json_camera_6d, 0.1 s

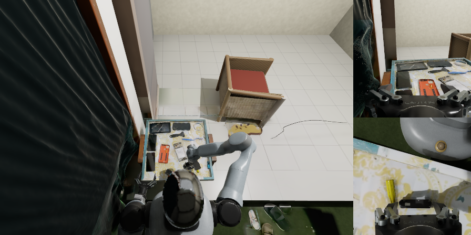R 108 409 1393, -4 58 82, -96 22 -20, 75. L -199 382 1209, 12 -62 77, 99 11 -7, 101. Camera 1390, 1 -57 -82
{"right": {"position": [0.108, 0.409, 1.393], "rotation": [0.290, 0.787, -0.545, -0.956, 0.216, -0.197], "gripper": 0.075}, "left": {"position": [-0.199, 0.382, 1.209], "rotation": [0.042, -0.775, -0.630, 0.992, 0.108, -0.067], "gripper": 0.101}}

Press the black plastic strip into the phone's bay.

{"right": {"position": [0.108, 0.411, 1.396], "rotation": [0.291, 0.787, -0.544, -0.956, 0.218, -0.196], "gripper": 0.072}, "left": {"position": [-0.199, 0.382, 1.209], "rotation": [0.042, -0.775, -0.630, 0.992, 0.108, -0.067], "gripper": 0.101}}
